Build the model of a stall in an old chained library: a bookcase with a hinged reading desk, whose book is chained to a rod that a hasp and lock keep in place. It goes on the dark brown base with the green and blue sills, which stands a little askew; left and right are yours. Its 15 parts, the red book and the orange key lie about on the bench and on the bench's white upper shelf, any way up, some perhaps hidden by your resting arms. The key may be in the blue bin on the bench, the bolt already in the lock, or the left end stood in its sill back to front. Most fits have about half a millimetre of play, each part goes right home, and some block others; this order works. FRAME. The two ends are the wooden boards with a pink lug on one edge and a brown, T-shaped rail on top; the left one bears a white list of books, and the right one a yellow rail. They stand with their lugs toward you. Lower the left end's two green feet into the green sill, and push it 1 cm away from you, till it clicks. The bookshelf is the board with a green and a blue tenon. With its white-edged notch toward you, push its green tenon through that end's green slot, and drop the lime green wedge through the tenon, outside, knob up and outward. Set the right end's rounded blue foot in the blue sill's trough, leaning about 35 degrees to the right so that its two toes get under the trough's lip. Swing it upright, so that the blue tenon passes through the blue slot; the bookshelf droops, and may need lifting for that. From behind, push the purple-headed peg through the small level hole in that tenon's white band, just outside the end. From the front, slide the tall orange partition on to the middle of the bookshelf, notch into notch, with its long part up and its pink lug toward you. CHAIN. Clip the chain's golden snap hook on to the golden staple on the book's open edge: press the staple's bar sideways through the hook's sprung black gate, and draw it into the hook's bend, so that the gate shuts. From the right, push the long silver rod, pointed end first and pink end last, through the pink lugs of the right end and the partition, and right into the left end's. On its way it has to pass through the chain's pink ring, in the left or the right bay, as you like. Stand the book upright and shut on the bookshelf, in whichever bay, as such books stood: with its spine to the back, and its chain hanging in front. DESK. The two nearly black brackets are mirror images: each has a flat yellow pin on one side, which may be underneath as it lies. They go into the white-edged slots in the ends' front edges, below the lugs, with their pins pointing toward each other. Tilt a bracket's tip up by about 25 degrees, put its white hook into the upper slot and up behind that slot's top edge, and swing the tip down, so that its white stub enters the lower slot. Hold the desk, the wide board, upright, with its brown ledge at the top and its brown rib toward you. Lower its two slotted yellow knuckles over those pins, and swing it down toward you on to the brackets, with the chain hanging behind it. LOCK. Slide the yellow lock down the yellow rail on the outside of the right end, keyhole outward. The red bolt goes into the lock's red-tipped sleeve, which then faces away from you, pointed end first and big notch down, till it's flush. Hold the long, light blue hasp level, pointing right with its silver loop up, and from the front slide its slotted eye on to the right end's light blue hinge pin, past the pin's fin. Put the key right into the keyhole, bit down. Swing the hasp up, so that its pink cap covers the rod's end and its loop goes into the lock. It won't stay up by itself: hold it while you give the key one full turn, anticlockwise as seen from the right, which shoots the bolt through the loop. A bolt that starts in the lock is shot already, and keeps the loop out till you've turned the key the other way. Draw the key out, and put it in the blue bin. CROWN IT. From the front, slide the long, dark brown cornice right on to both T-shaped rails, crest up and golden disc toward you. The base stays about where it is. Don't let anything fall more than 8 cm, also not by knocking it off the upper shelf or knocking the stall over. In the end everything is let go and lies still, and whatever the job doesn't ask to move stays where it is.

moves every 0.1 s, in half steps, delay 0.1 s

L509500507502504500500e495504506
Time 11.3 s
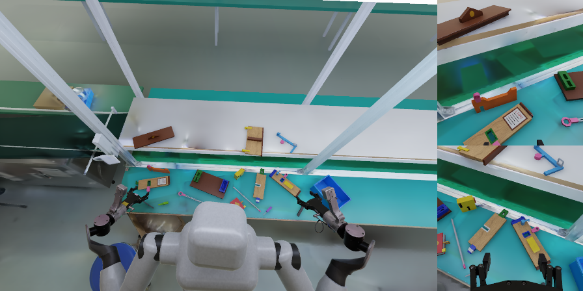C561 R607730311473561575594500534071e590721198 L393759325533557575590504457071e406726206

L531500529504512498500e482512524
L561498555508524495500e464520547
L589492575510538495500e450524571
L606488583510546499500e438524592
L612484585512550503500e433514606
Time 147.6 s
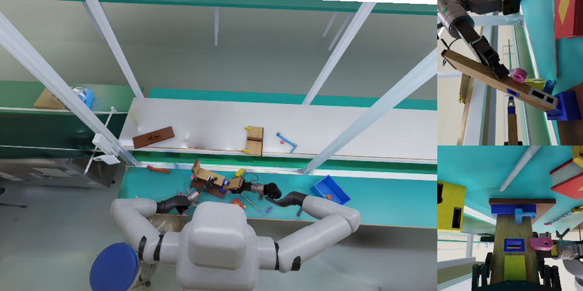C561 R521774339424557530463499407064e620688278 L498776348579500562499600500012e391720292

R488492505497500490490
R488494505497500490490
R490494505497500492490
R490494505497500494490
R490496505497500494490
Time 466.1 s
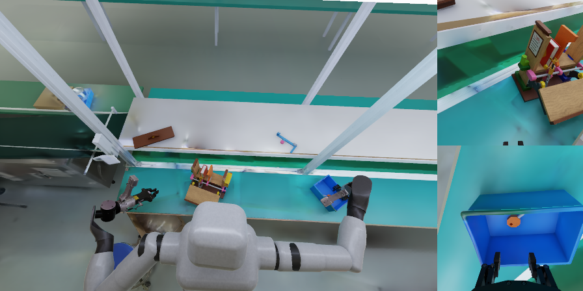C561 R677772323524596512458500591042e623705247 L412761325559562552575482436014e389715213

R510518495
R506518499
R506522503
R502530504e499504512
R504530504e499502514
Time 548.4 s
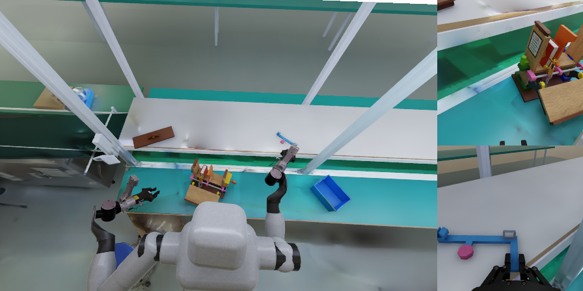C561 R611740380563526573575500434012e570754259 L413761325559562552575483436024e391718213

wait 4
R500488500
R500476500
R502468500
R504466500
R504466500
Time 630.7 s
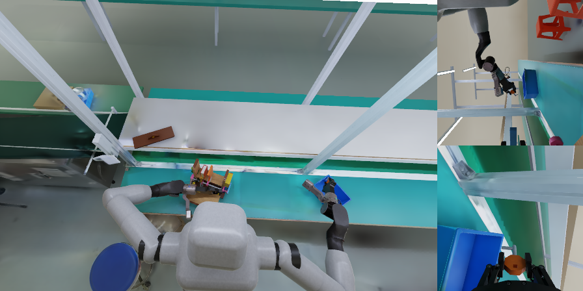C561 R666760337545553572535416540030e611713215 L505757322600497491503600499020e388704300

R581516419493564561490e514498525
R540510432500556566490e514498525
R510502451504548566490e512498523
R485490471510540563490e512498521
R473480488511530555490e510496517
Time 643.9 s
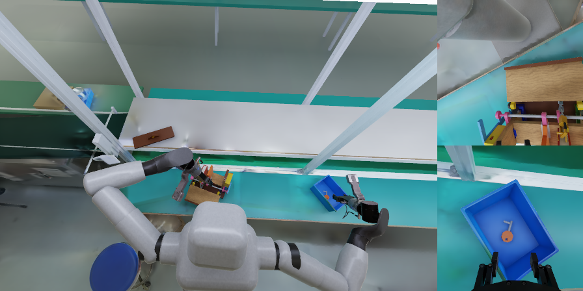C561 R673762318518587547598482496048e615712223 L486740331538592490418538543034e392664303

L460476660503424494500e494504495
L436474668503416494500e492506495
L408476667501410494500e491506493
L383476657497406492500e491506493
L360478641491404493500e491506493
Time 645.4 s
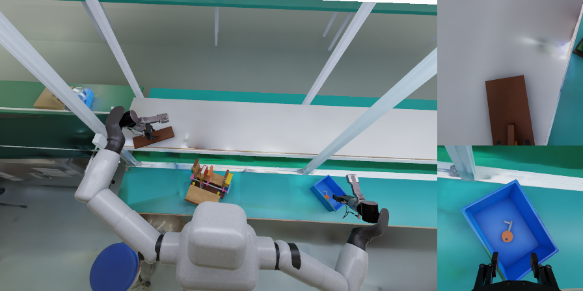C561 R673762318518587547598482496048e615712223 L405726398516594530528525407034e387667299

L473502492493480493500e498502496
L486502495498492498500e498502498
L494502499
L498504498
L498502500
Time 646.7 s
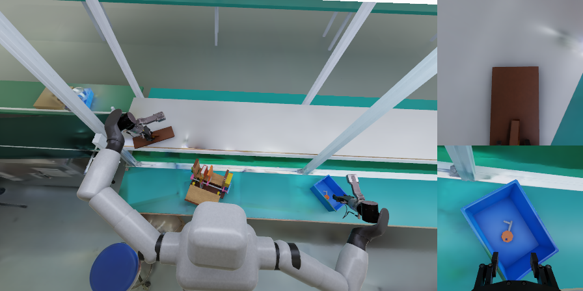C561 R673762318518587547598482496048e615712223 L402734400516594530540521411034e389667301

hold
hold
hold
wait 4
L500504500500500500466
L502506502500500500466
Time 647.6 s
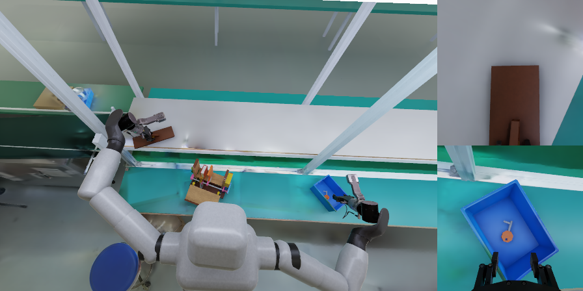C561 R673762318518587547598482496048e615712223 L402735400516594529540521411028e389667301

L502504502500500500478
L500504500500500500486
L500504500500500500486
L500504500500500500486
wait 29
L500492500
L500480500
L500470500
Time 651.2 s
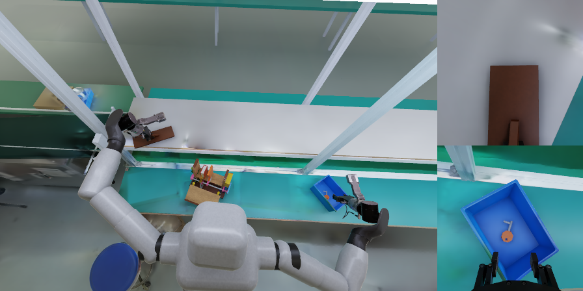C561 R673762317518587547598482496048e615712223 L402735400516594529540520411014e389667301

L500462504502498500487
L501462506502498500489
L501474506502500500489
L500486504502500500489
L500492502
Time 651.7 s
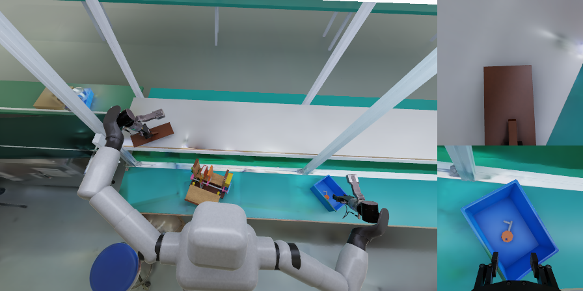C561 R673762317518587547598482496048e615712223 L402729400516595528541520411012e390665301

L500492502
L500494502
L500494502
L500496502e504490500
Le504490500
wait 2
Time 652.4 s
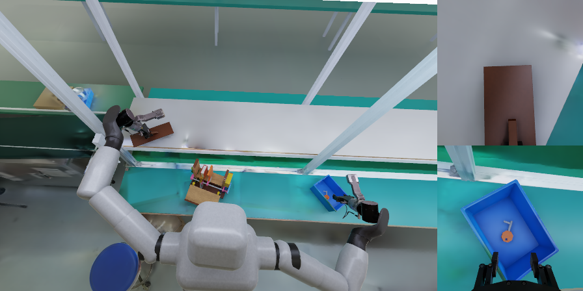C561 R673762317518587547598482496048e615712223 L402729400516594529541520411012e390664301

hold
hold
L508500499e502498500
L530500493498506498490e500498500
L563504484497512494490e500500498
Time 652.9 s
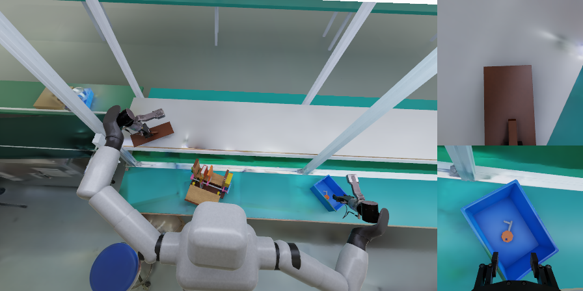C561 R673762317518587547598482496048e615712223 L403729400516594529540520411012e390664301

L594504476495516492490e498500496
L615502462495520492490e496500496
L630500449495524492490e494500495
L641494434495528492490e493502493
L646486419497530492490e493502493
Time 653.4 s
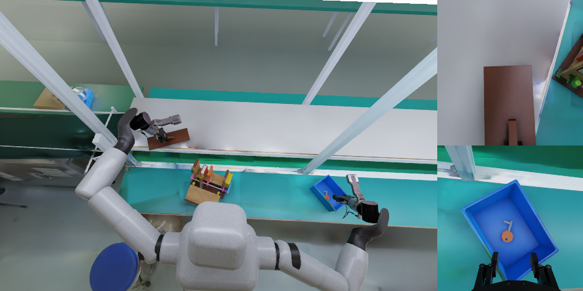C561 R673762317518587547598482496048e615712223 L430729390526594521525515404012e390664300

L642486405497532494490e493500493
L635484392498534498490e494500495
L622480383500534500490e493500493
L606482376502534500490e491502491
L586486376504532502490e491502491
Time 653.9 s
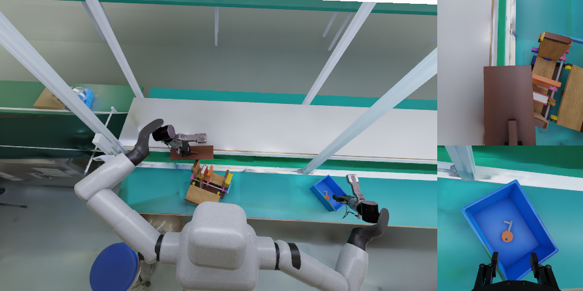C561 R673762317518587547598482496048e615712223 L464725364533594511497513401012e388664299

L570488381506528503490e493502493
L553492391506526505490e495500494
L538496404506524505490e495500494
L525498422504518504490e495500494
L515500442504512504490e496502496
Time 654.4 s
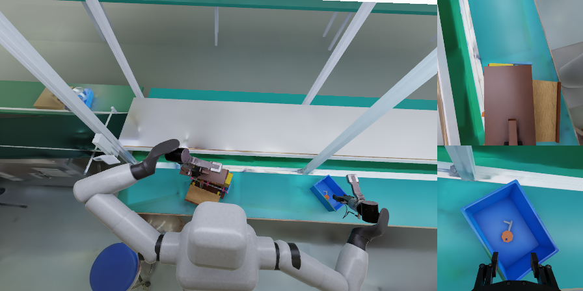C561 R673762317518587547598482496048e615712223 L479723337531595508474517405012e387664297

L507500467502508502490e498502496
L501502488e498500498
L498502496
hold
hold
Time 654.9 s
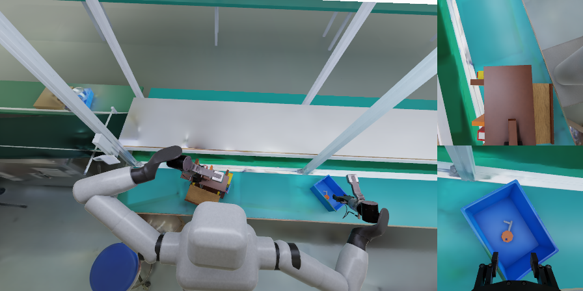C561 R673762317518587547598482496048e615712223 L480723331531595508469518407012e387664297

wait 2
L500532502e498512504
L500590502e497536512
L497606492e497542512
L497562486e499524506
L499516494
hold
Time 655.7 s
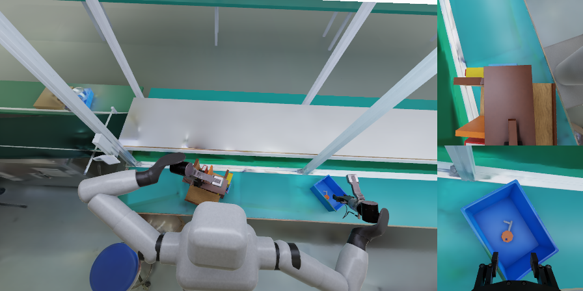C561 R673762317518587547598482496048e615713223 L480738331531595508469518407012e386670299

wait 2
R494502505500498500500e500502500
R480508520504492502500e498506504
R455514542508482505500e499512510
R433518560513472509500e497518516
R410518578517466511500e496524522
R389518590521460512500e496528528
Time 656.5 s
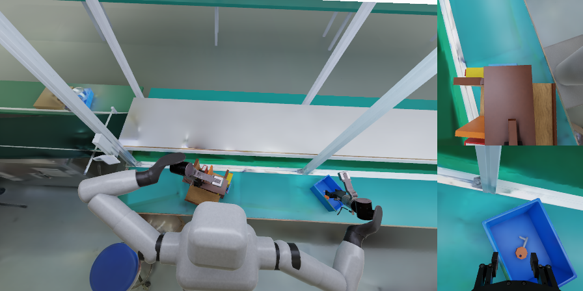C561 R663765327507583555598485510048e615715225 L480738331531595508469518407012e386670299

R366510598525452514500e495530535
R348500602527448516500e496532543
R332486601531444515500e494530549
R317472594535440515500e495530553
R308460583537438515500e493526557
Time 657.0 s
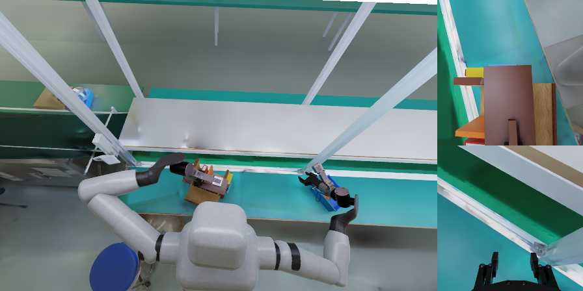C561 R625765352467566568585489552048e614722235 L480738331531595508469518407012e386670299

R305448567539438513500e493524561
R306438551541438512500e491520563
R308432533543438510500e492514565
R321430514543438508500e494508565
R333428496541440508500e494504565
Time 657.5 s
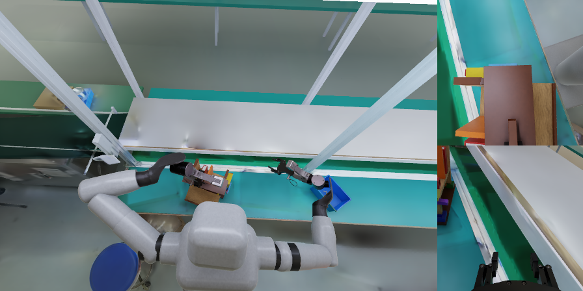C561 R575750364425537555546469583048e612727249 L480738331531595508469518407012e386670299

R354432487539446509500e493500563
R371440475539450507500e493496557
R389448470535454505500e493492553
R407456466530460503500e494490547
R427464468526468502500e495490539
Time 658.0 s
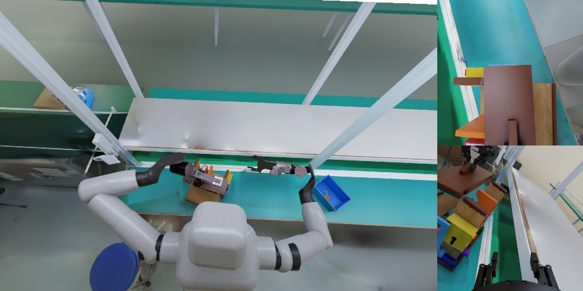C561 R541736358404518523509442581048e611726264 L480738331531595508469518407012e386670299

R443472473520474502500e495492533
R458480480516480503500e496492526
R475488488510488501500e497496516
R490494495e499498508
R496496498
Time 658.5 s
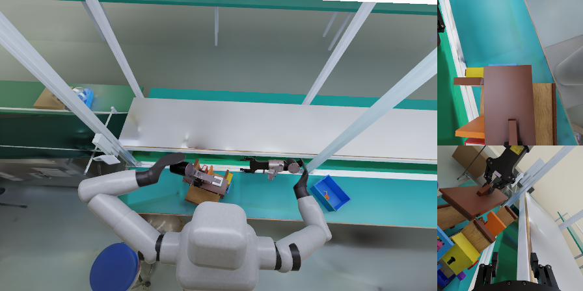C561 R531731353401515509496431572048e610724270 L480738331531595508469518407012e386670299

hold
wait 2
R492498503500498500500e497500508
R472494506504492502500e490498525
R447490511508486501500e480496548
R423486515514480499500e472488569
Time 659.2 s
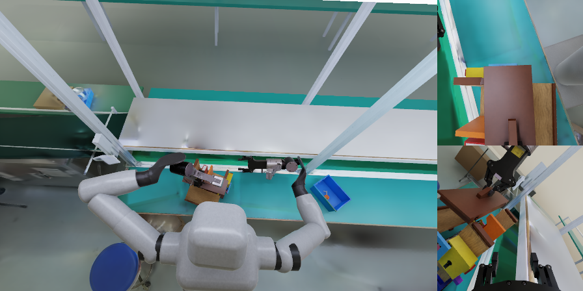C561 R527730353401514505493429570048e608723274 L480738331531595508469518407012e386670299

R405482514518474496500e463476587
R395480511521470490500e456462598
R394480507525468486500e453446600
R402482505527468482500e450430597
R418490505528470475500e449420587
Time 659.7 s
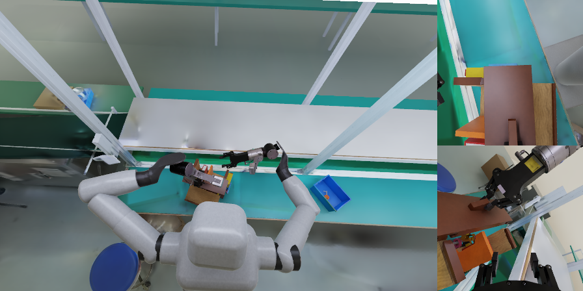C561 R502726355404522483472420553048e599715295 L480738331531595508469518407012e386670299

R438492507528474473500e452416572
R457494510526478474500e457422556
R473498510520484478500e465436539
R487498509513492487500e480460522
R497500506505498494500e493484507
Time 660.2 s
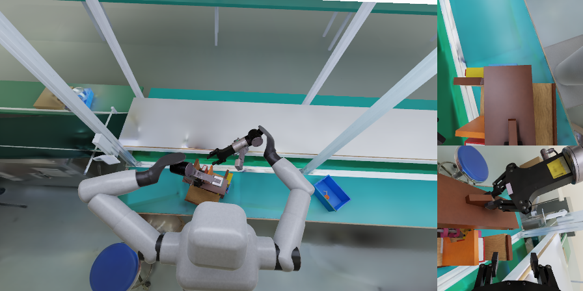C561 R489725356415545472448419528048e589698310 L480738331531595508469518407012e386670299

hold
hold
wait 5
R498500498e500502500
R494500495496502504500e500512498
R489496491491504509500e501524494
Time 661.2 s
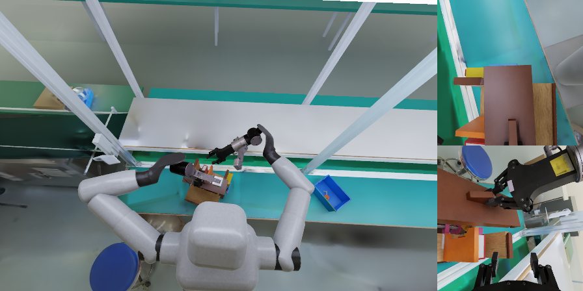C561 R489725357416546472447420527048e588697310 L480738331531595508469518407012e386670299

R487500487485506511500e503536490
R485498485481508516500e505548484
R487496485477512518500e506558477
R491494487474514520500e507566469
R497494488472516523500e509572463
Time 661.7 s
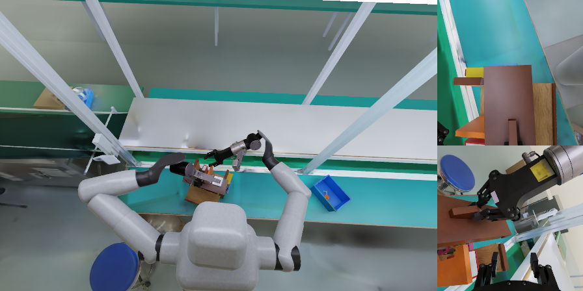C561 R485724354409532473459420543048e589708306 L480738331531595508469518407012e386670299

R505496492468520523500e510576453
R516498499466524523500e509578443
R530502503464526521500e508580433
R545506508462528521500e509578423
R561514511460530520500e511572415
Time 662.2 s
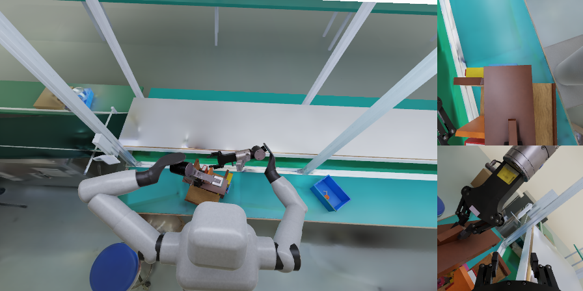C561 R489723354401507486485432572048e591726293 L480738331531595508469518407012e386670299

R575524514457534518500e510566405
R591534512459536516500e511560395
R605546507459536512500e510550387
R616556500457538508500e510538383
R626562489456538504500e512526379
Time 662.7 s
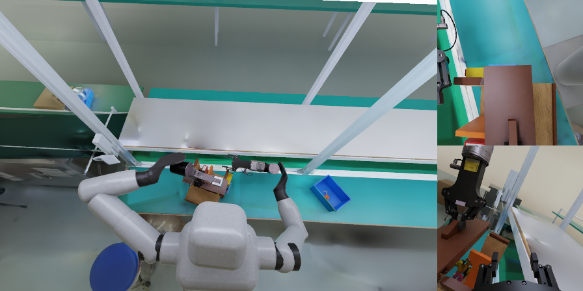C561 R510730357402494518518463591048e593741269 L480738331531595508469518407012e386670299

R631570479458538500500e511514377
R634572468460538497500e509502377
R635572456459538494500e510490381
R632568446459536490500e510478385
R627562437461532487500e509468393
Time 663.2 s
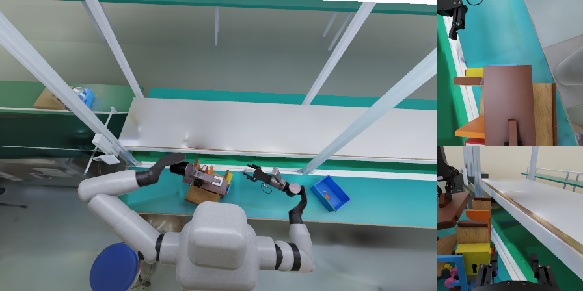C561 R544747350413509549549498587048e595743239 L480738331531595508469518407012e386670299

R620554431463530485500e507460401
R612546426464528483500e508454409
R602538425466524481500e507450417
R590530426468522481500e508448429
R580522431472518482500e507448437
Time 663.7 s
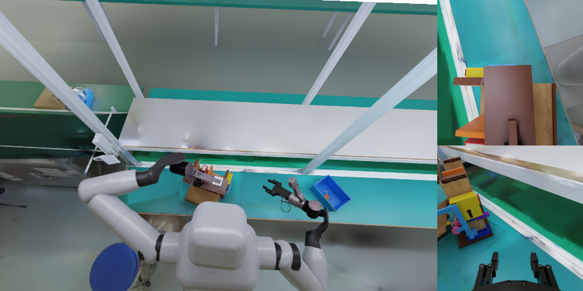C561 R572759333431538562570515569048e597733216 L480738331531595508469518407012e386670299

R569516436475516484500e506450449
R557510443477514484500e506454457
R546504452481510486500e505458465
R537502463485506489500e506466475
R526502474489504491500e505476484
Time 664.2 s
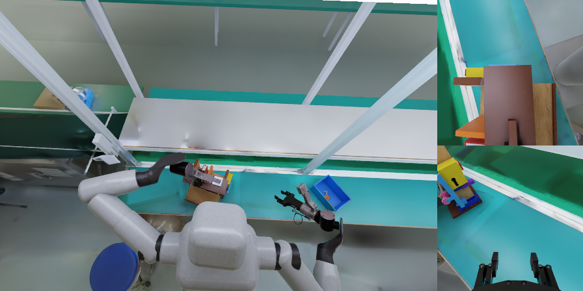C561 R587762319445558560581519556048e598722205 L480738331531595508469518407012e386670299

R513500485494502495500e501484490
R505498494e499492494
hold
hold
hold
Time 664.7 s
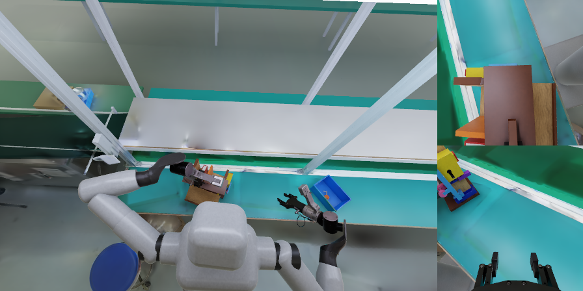C561 R590762316448562558582518554048e598719203 L480738331531595508469518407012e387669299

hold
L500500500492502505490
L500500498483506508490
L500498500479508508490
L498496502479508508490
L498496504488504505490
Le508484501
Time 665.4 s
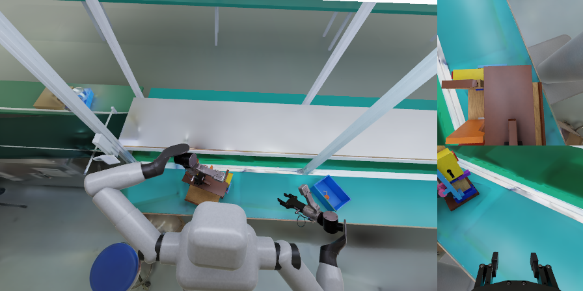C561 R590762316448562558582518554048e598719203 L480738330525597492463502407012e391667304

Le504488498
hold
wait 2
L500500502
L503500506
L503500508
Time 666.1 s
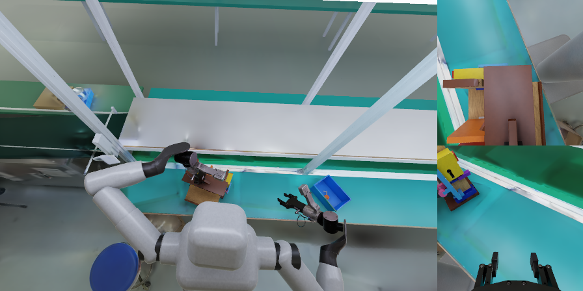C561 R590762316448562558582518554048e598719203 L480737331524597492463501407012e392665304

L503500508
L503502506e510478501
L503502506e512476499
L501500510
L503500508
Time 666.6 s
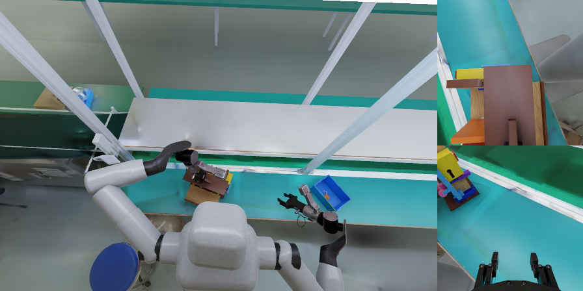C561 R590762316448562558582518554048e598719203 L481738333524597491463501407012e394662304

L503500506
L505500508
L505502508e512484503
L503502508e512482501
L499500506
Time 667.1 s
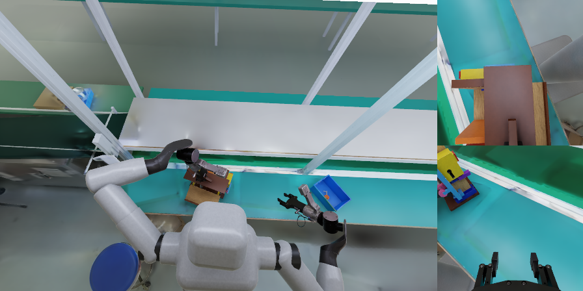C561 R590762316448562558582518554048e598719203 L482738334525596491463501407012e396660305

hold
hold
hold
L505500514
L508500521
L508500521
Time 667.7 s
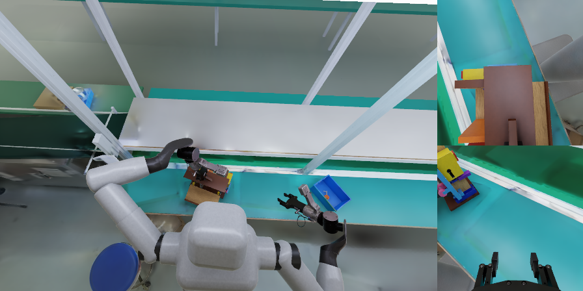C561 R590762316448562558582518554048e598719203 L482738336524597491463501407012e397659306

L508500519
L508500519
L508502517e519484506
L507500515e518482504
L503500516
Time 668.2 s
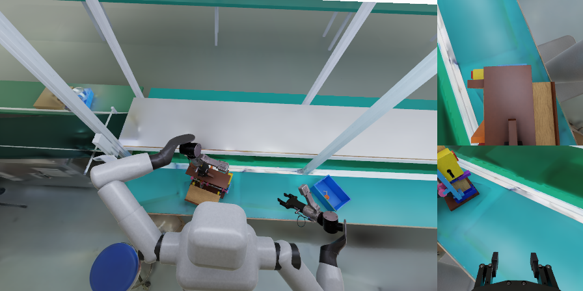C561 R590762316448562558582518554048e598719203 L484738341525596491463501407012e401658308

L503500514
L505500512
L505500512
L505500510
L505500508e512486501
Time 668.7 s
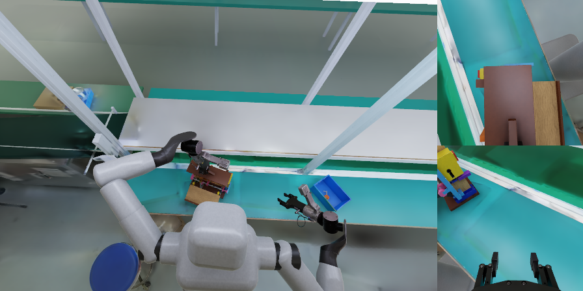C561 R590762316448562558582518554048e598719203 L485738344524597491463501407012e403656309

L503500506e512484501
L501500508
L501500510
L503502510
L503502510498500500490
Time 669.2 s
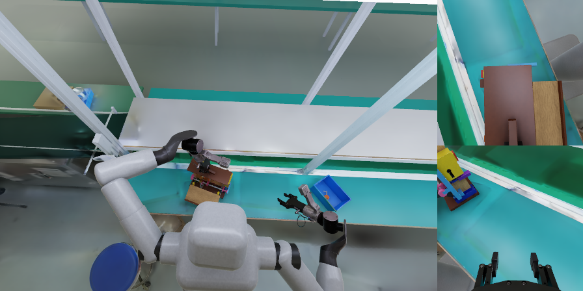C561 R590762316448562558582518554048e598719203 L486738346524597491463501407012e406654309

L505500508
L505500508e512488501
L503502506e512486499
L501502510
L501500508
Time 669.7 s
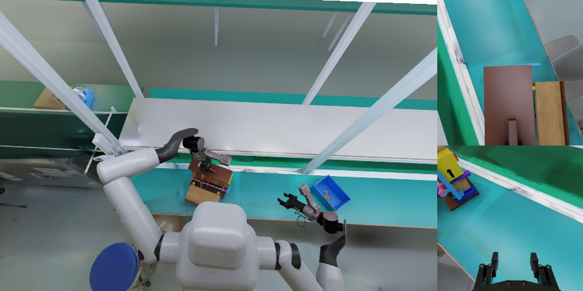C561 R590762316448562558582518554048e598719203 L487738348524596490463500407012e408653310

hold
hold
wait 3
L500500502500500500520
L500500500500500500520
L500500500500500500516
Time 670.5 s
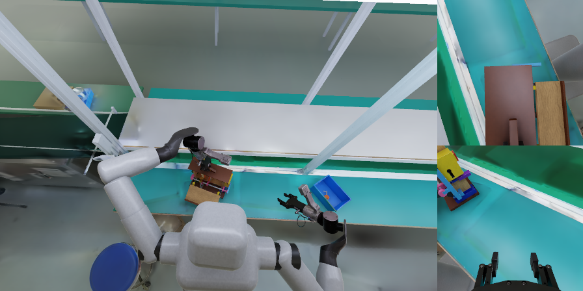C561 R590762316448562558582518554048e598719203 L487737349524597490463500407021e409653310

L499500494
L499500494
L500500496
hold
hold
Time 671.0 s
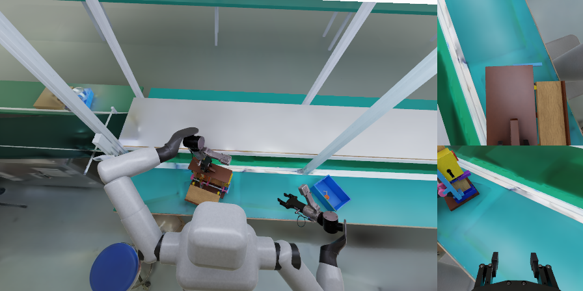C561 R590762316448562558582518554048e598719203 L487737349524597490463500407030e409653310

hold
L498488500
L494478501
L494470505
L493470507
L493470507
L493470507e505472486
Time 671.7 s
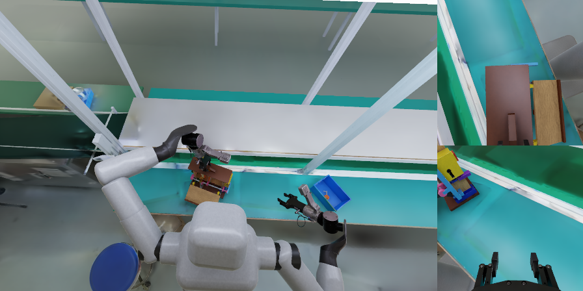C561 R590762316448562558582518554048e598719203 L486732348524597490463499407030e408650309

L495468506e509468483
L491470509
L491472507
L493472507
L495482506
